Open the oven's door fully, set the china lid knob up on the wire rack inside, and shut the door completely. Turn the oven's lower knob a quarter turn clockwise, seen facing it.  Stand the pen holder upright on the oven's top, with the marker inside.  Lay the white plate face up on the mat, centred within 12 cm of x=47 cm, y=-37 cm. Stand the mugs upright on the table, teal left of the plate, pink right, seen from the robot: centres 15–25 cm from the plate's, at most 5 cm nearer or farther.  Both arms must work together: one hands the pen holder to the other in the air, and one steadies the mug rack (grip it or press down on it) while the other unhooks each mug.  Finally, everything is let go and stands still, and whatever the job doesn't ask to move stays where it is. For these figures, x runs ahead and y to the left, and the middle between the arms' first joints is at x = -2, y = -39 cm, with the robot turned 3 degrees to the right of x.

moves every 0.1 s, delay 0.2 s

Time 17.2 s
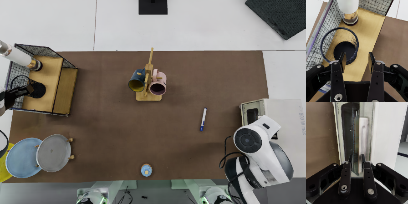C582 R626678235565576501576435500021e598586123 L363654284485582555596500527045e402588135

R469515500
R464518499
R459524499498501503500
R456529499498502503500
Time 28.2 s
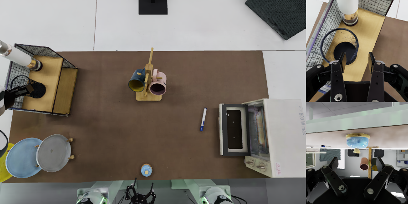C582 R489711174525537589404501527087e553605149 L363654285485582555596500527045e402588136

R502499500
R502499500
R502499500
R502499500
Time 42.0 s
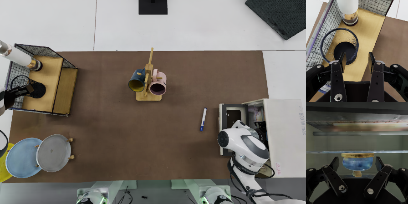C582 R657694232593537501499500600085e600587143 L363654285485582555596500527045e402588136

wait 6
R495499500
R490498501
R478496501
R467494500
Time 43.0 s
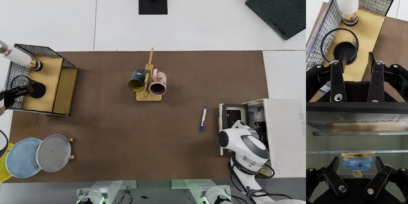C582 R657694232593537501499499600085e600587143 L363654285485582555596500527045e402588136

R456494498
R451494496499503500500
R452495496499503500500
R453497494499504501460
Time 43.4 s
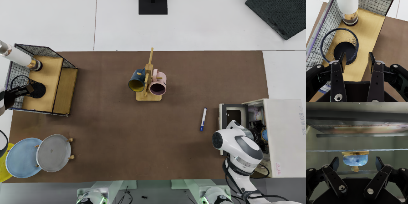C582 R646693233593537504496499600085e598587142 L363654285485582555596500527045e402588136

R453500491499504501460
R452501489498504502460
R464502491498504501460
R464503489498504502460
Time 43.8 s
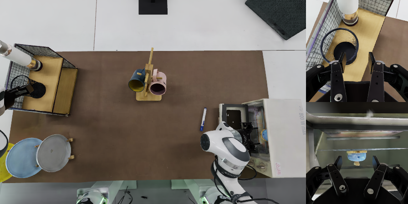C582 R633693231592539504496498600062e596587142 L363654285485582555596500527045e402588136

R462504487498504502460
R455505484498504503460
R463504487498504502467
R461504486498504502477
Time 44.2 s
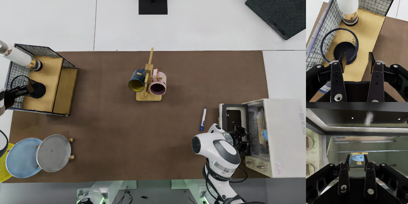C582 R622694228591541504497498600022e594587141 L363654285485582555596500527045e402588136

R460505485498504502487
R454506483498504503500
R462505486498504502500
R460505485498504502500
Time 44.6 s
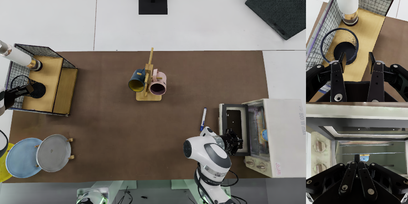C582 R612695224590544504496498600000e592587140 L363654285485582555596500527045e402588136

R458506484497504502500
R453507483497504503500
R461506486497504502500
R461509485497504502500
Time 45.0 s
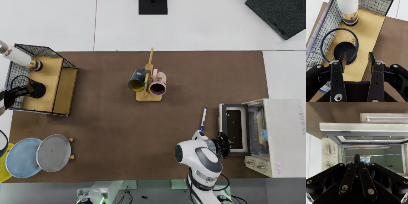C582 R601696221588546505496497600000e591588140 L363654285485582555596500527045e402588136

R459512484497504503500
R460513484497504503500
R467523486496504504500
R475533488496504504500
